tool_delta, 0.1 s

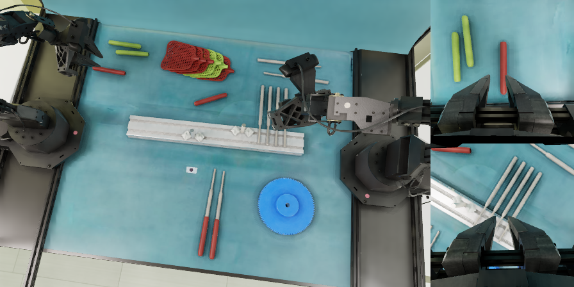R 189 760 317, -24 90 36, 90 7 43, 18. L -332 840 505, 56 83 2, -18 15 -97, 20. Camera 897, 1 96 29, 100 -1 0

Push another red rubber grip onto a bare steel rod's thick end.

R504525520488500518499 L500500500500500500499
